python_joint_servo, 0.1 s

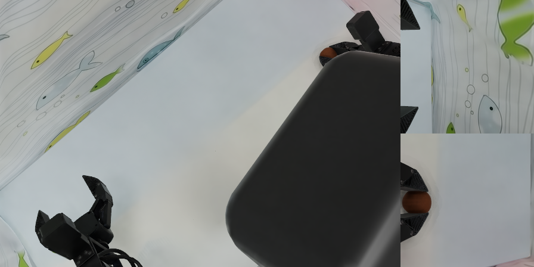R joints 42 -28 -1 -86 -31 6 1, 145 -416 24, 53 -5 -85, -9 -100 0, 31. L joints 30 11 0 -113 6 21 -5, 373 229 176, 80 -14 -58, -16 -99 1, 103. Camera 147 65 1111, 10 -11 -99, -75 -66 0
right.servo_j([0.738, -0.485, -0.018, -1.504, -0.549, 0.113, 0.014])
right.gripper.move(0.031)
left.servo_j([0.524, 0.192, 0.000, -1.967, 0.111, 0.368, -0.089])
left.gripper.move(0.103)

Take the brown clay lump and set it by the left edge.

right.servo_j([0.808, -0.503, -0.041, -1.638, -0.575, 0.169, -0.032])
right.gripper.move(0.024)
left.servo_j([0.540, 0.218, -0.004, -1.960, 0.112, 0.330, -0.132])
left.gripper.move(0.102)
